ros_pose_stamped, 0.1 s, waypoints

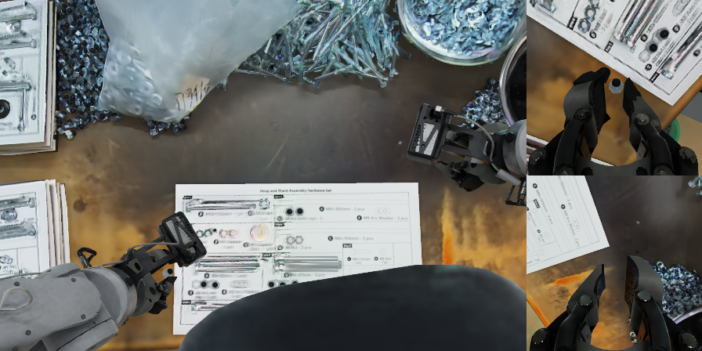R 347 -252 142, 18 38 -91, 91 -42 0, 20. L 236 168 53, 18 -33 -93, -89 -45 -1, 13. Camera 190 25 1047, 18 -2 -98, -12 -99 0
right_pose: {position: {x: 0.3466, y: -0.2522, z: 0.1423}, orientation: {x: -0.823, y: -0.526, z: -0.183, w: 0.116}}
right_gripper: {position: 0.0202}
left_pose: {position: {x: 0.2356, y: 0.1683, z: 0.0530}, orientation: {x: 0.835, y: -0.516, z: 0.165, w: 0.095}}
left_gripper: {position: 0.0127}

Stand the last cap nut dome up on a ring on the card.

right_pose: {position: {x: 0.3468, y: -0.2520, z: 0.1423}, orientation: {x: -0.823, y: -0.524, z: -0.186, w: 0.119}}
right_gripper: {position: 0.0189}
left_pose: {position: {x: 0.2236, y: 0.1516, z: 0.0481}, orientation: {x: 0.795, y: -0.532, z: 0.243, w: 0.163}}
left_gripper: {position: 0.0000}
